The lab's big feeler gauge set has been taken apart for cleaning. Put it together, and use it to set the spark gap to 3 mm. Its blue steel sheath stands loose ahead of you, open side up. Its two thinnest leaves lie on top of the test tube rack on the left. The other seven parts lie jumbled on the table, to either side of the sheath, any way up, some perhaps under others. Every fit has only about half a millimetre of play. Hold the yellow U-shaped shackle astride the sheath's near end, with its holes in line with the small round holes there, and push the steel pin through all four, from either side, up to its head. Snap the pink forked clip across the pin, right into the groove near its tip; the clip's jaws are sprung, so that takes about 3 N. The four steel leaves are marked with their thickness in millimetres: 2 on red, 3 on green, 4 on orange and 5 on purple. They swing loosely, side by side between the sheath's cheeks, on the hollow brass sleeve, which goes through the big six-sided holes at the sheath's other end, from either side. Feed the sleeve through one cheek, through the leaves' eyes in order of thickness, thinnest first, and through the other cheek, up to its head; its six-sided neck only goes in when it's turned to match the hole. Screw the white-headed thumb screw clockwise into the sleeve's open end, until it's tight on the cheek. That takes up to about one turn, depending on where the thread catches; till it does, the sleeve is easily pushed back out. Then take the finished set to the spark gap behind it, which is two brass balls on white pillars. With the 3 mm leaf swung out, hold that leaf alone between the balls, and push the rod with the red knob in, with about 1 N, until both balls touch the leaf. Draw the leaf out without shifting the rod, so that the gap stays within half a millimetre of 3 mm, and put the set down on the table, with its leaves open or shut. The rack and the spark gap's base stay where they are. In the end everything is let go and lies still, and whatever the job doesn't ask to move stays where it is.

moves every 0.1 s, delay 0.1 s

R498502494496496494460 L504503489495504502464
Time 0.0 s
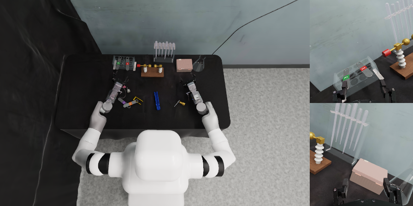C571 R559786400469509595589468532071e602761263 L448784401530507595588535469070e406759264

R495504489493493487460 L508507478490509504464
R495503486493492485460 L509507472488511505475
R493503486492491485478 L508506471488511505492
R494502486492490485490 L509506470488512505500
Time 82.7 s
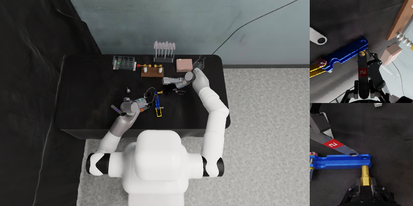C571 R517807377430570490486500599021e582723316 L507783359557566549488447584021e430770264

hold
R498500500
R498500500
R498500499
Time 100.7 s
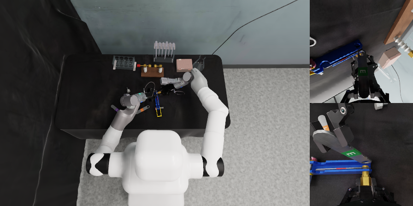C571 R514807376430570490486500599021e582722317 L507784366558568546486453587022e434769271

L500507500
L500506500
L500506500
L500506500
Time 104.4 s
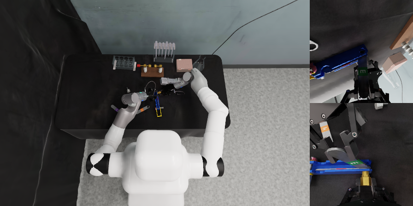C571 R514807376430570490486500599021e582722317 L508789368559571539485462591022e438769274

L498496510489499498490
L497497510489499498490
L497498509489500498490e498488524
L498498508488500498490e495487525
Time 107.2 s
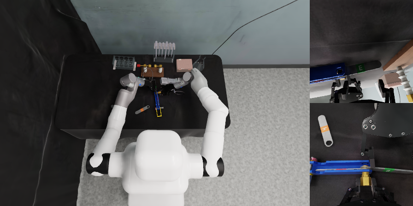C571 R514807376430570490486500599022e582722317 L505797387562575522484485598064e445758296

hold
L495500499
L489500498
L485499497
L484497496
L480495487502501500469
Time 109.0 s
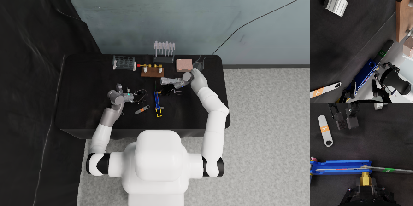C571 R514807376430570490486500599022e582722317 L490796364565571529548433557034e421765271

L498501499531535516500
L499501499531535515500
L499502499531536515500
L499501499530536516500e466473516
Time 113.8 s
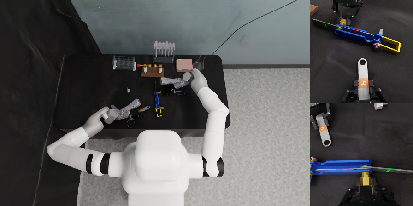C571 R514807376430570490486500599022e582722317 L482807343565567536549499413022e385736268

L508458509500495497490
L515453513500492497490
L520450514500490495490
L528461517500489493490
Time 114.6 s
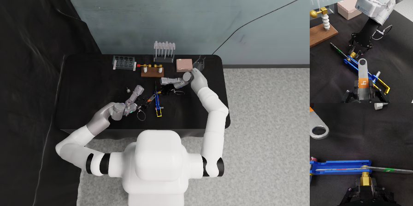C571 R514807376430570490486500599022e582722317 L495782351562562548576465445022e393747269

L500500501468468474490
L499499502468467475490e531531476
L499499501468468475490e532529478
L501498501469468474490
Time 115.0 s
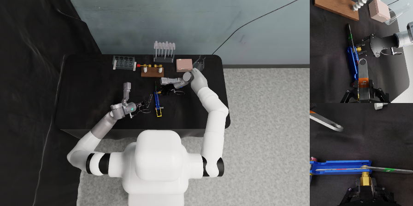C571 R514807376430570490486500599022e582722317 L495783351562562547570429500022e403758261

L500499502469467474490
L500499501468467474490
L500499500468468474490
L511499508481476481490
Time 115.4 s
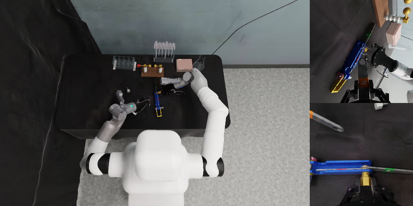C571 R514807376430570490486500599022e582722317 L495783351562562547526426562022e416766254

L522501514494485489490
L518501509499493495490
L515504507499494496490
L514506510499492495490
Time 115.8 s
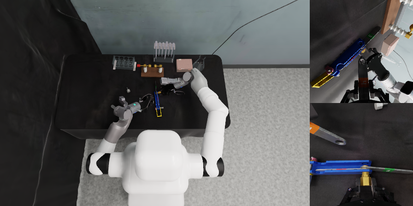C571 R514807376430570490486500599022e582722317 L501783355561559553502432573022e427770252

L516507507499494495490
L512506506499495496490
L508504505499496497490
L505506503
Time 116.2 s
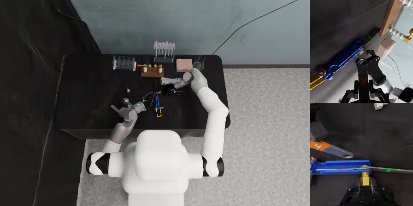C571 R514807376430570490486500599022e582722317 L506785358560555558492433573022e433771251

L502507501
L501508500
L501508501500499500490
L500508501
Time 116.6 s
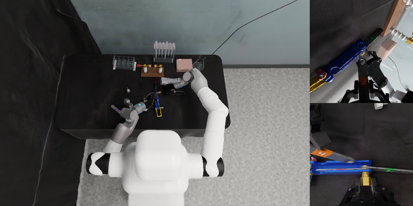C571 R514807376430570490486500599022e582722317 L507788359559555559490433573022e434772251

L500506500
L500503500
hold
hold
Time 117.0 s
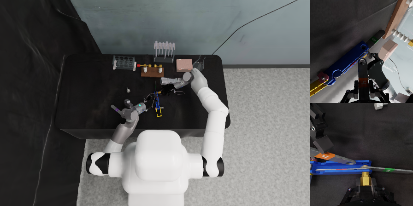C571 R514807376430570490486500599022e582722317 L507790359559555559490433574022e435772250

hold
L500502500500499499490
L501503500500498499490
L501506500
L500507501
L499505501
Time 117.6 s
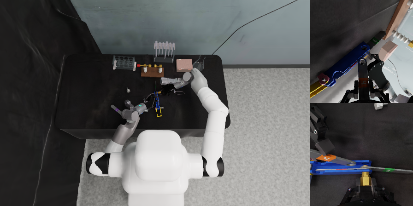C571 R514807376430570490486500599022e582722317 L508791359559555560488433573022e435772249

L499505501
L499506502
L498505501
L498504502e495499503
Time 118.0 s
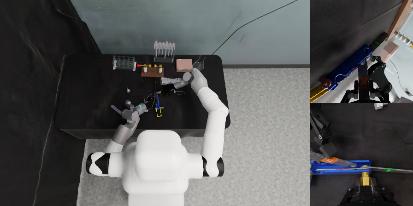C571 R514807376430570490486500599022e582722317 L508794360559555560488433573022e435772249

L497505503e495499503
L497507503
L498507503
L498504502
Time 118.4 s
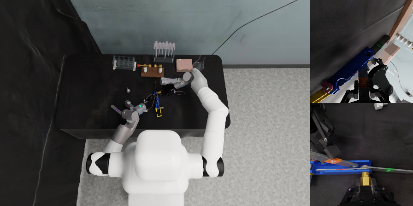C571 R514807376430570490486500599022e582722317 L507796360559555560488433573022e434772250

L498501502
L498499502
L498499501
hold
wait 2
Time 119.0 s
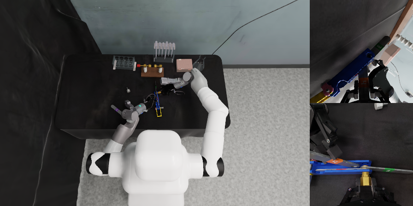C571 R514807376430570490486500599022e582722317 L507797361559555560488433573022e434772250

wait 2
L500500503
L499500505
L499500506
L499500506
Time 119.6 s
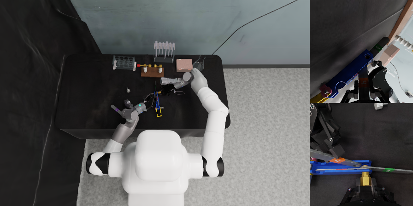C571 R514807376430570490486500599022e582722317 L506796362559555560488433573022e434772251

L499500506
L499500506
L499500506
L499500507
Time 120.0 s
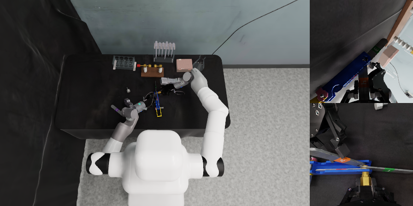C571 R514807376430570490486500599022e582722317 L506796364559555560488433573022e434772253

L500500506
L500500504
L500500502
L500500502
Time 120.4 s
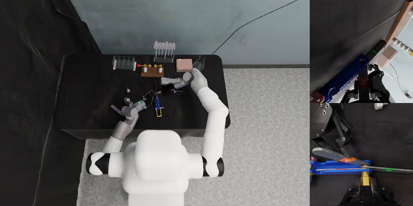C571 R514807376430570490486500599022e582722317 L506796366559555560488433573022e435772254

hold
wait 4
L501500500
L501500500500499500490
L501500500
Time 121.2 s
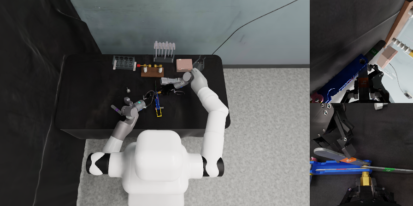C571 R514807376430570490486500599022e582722317 L506796366558555560488433573022e435772255

L502500500
L502500500
L502501500
hold
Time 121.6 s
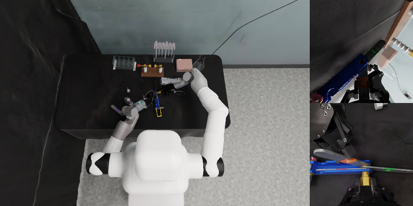C571 R514807376430570490486500599022e582722317 L506796366558555560487433573022e435772255

L502500500
L503500500
L502500500
hold
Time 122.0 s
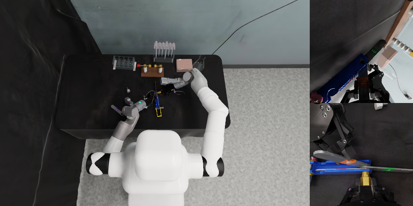C571 R514807376430570490486500599022e581722317 L507797366558555560487433573022e436772255

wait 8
R499500500
hold
R498500500
R498500500499499500490
R498500500
R497500500
hold
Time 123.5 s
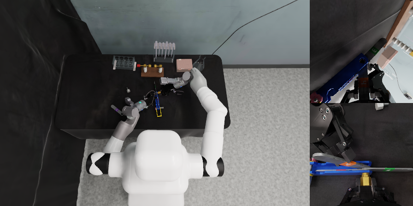C571 R514807376430570489485501599022e580723317 L507797366558555560487433573022e436772255

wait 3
L499500500501500500514
L498500499501500500508
L495496495500500500506
L491491492
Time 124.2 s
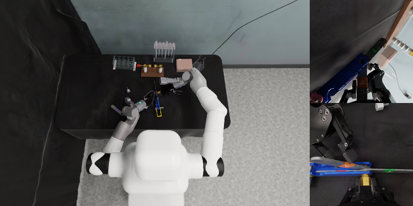C571 R513807376430570489485501599022e580723317 L507796366558554560487433573029e435772254

L486489492
L483490493
L480492493503505505500
L477494493505510509500
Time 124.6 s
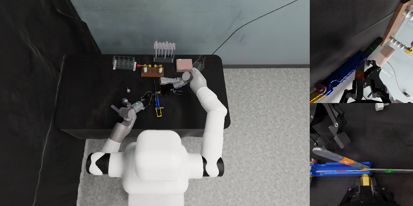C571 R513807376430570489485501599022e580723317 L502792363559555560489432573029e431771252

L479497496506512512500e480495504
L483499498507513513500e484495506
L486500498507513512500
L485501498507513512500
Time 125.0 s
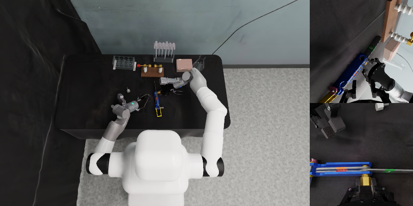C571 R513807376430570489485501599022e580723317 L494792360560560553516426565029e422769254

L486501498507514512500
L487502497507515513500
L486503497507515512500
L486503497507515511500
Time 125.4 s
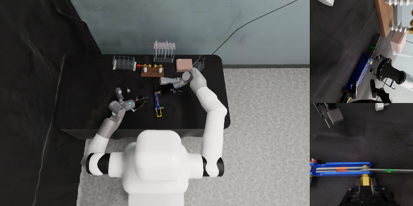C571 R513807376430570489485501599022e580723317 L490792359560564547539425553029e415765258

L486502497507515511500
L487502497507515511500
L487502498507515510500
L487502497507516510500
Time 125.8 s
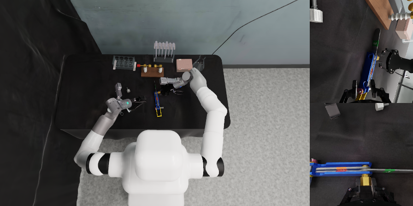C571 R513807376430570489485501599022e580723317 L485793357560569540562428531029e406760262

L486502497507516510500
L486502498507516509500
L486502498507516509500
L486502497506516509500
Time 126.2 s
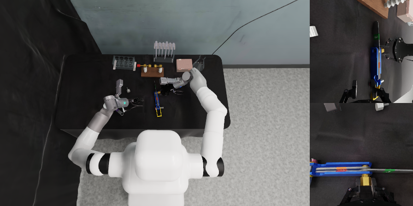C571 R513807376430570489485501599022e580723317 L480794355560573533576435507029e401756266

L487502497506516508500
L487502497507516508500
L487502497506517508500
L487502497506517508500e481477513
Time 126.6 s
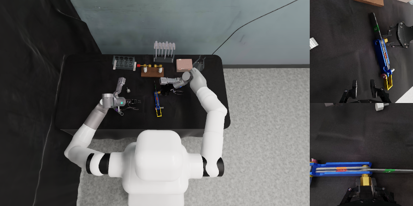C571 R513807376430570489485501599022e580723317 L476794354558577526581444484029e398752269

L486501498506517507500e478473513
L483503497506517508500
L486502496506517507500
L487502495506517506500e483471512
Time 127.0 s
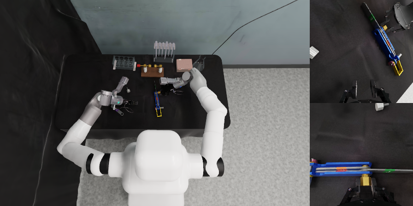C571 R513807376430570489485501599022e580723317 L471795353556580519579455459029e392743274

L486502496506517506500e481465514
L483502497506518507500
L485501498505518505500
L486501498505517505500
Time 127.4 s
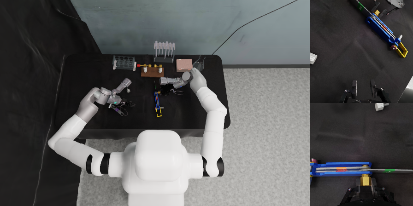C571 R513807376430570489485501599022e580723317 L466796350554583511567465435029e386733278

L485501498506518505500
L486501497505518504500e495479509
L485502497505518504500
L486501497505518504500
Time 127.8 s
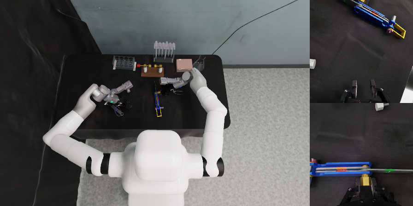C571 R513807376430570489485501599022e580723317 L461797349552586503549474417029e384725282

L487501497505518503500
L487501498505518503500
L486502497504518503500
L487501497504518502500
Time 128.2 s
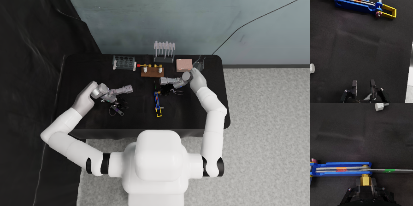C571 R513807376430570489485501599022e580723317 L456797347548588496524483405029e384721284

L487501497504518502500
L487501497504518502500
L488502497504518501500
L489502497504519500500
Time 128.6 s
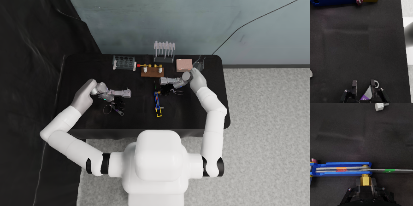C571 R513807376430570489485501599022e580723317 L451798346544589489497489401029e384719286

L488502497504519500500
L488502497503518500500e501489508
L488502496503518500500e502488509
L486501498503519500500
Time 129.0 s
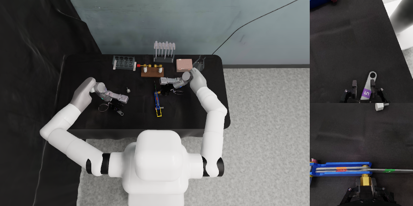C571 R513807376430570489485501599022e580723317 L447799344540590482469495405029e385717288

L487501497503519499500
L489502498503517499500
L493502498501510500500e502491507
L496504499500505500500e502489508
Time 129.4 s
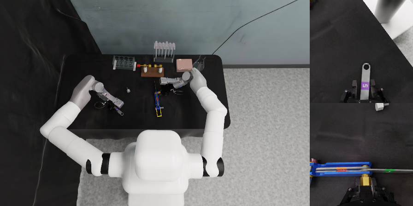C571 R513807376430570489485501599022e580723317 L442800343536590476446499416029e386715290

L496505500501504501500
L496507500501504501500
L497507499500504500500
L497508499500504500500
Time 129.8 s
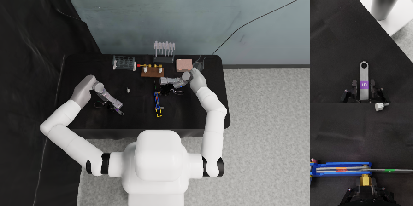C571 R513807376430570489485501599022e580723317 L441802343534590474440500420029e387713293

L498507499500503500500e503491507
L499504499e502490506
L497500500
hold
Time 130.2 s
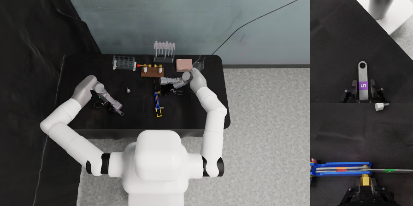C571 R513807376430570489485501599022e580723317 L440804342533590473438500422029e387711294

hold
hold
L500505500
L499510500
L499511500
